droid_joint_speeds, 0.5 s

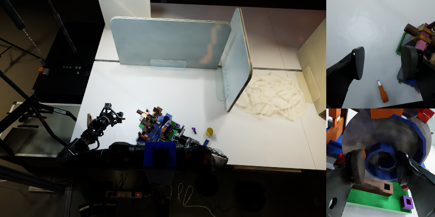R joints 15 33 -59 66 -2 0 40, 271 -34 117, 50 85 -15, 81 -40 42, 43. L joints -5 -67 23 109 -76 18 32, 319 270 238, 67 -19 -71, -10 -98 17, 53. Camera -200 -13 1278, 48 1 -88, 4 -100 1

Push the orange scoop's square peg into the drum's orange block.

[0.04, -0.18, 0.02, -0.42, -0.01, -0.11, 0.44, 0.65, 0.00, 0.00, 0.00, 0.00, 0.00, 0.00, 0.00, 0.38]
